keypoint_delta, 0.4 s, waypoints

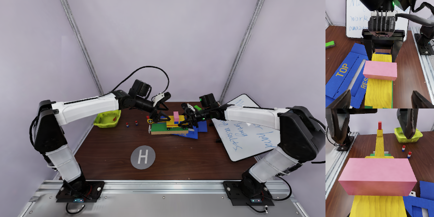R 94 452 441, -92 38 -2, 0 4 100, 44. L 20 387 438, 87 50 5, 7 -3 -100, 79. Camera 651, 0 63 78, 100 1 0

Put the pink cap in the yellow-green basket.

R500493499496493537495488449 L506492499502498502503492502
